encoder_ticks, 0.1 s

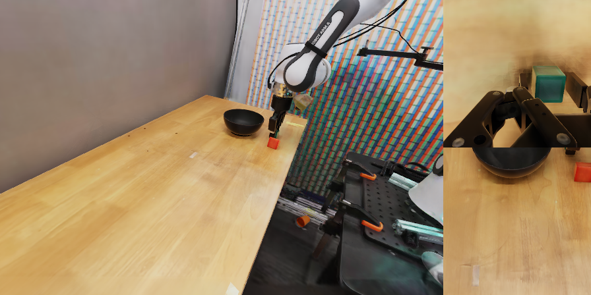R joints -25 31 5 -128 -7 159 -15, 504 -174 14, -1 0 -100, 0 100 0, 48. Camera 305 633 406, 41 -75 -52, -85 -52 9
1765,2404,2106,592,1973,3854,1874,48

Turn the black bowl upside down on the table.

1755,2342,2118,578,1983,3810,1864,48
